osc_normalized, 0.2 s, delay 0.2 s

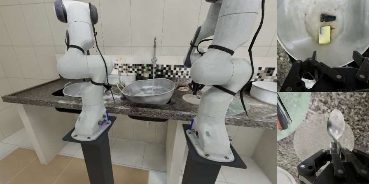R 407 -342 265, 0 0 -100, -19 98 0, 9. L 496 658 304, 5 -1 -100, 98 -20 5, 88. Camera -538 -53 628, 91 17 -37, 18 -98 0

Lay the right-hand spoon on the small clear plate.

[0.005, 0.008, -0.025, 0.000, 0.000, 0.000, 0.99, 0.000, 0.000, 0.000, 0.000, 0.000, 0.000, -1.00]
